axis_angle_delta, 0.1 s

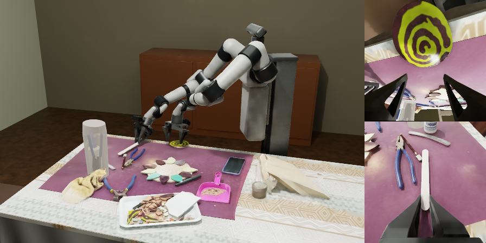R 571 -85 26, 43 59 -68, 80 -60 -1, 18. L 383 -37 45, 15 17 -97, -78 63 -1, 80. Camera 537 1797 820, -10 -93 -34, -99 11 0

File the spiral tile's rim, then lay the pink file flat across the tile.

right position: 0.4 0.0 1.1; rotation: 0.21 -0.97 0.16 1.2; gripper: 0.9
left position: 0.0 0.0 0.0; gripper: 8.0
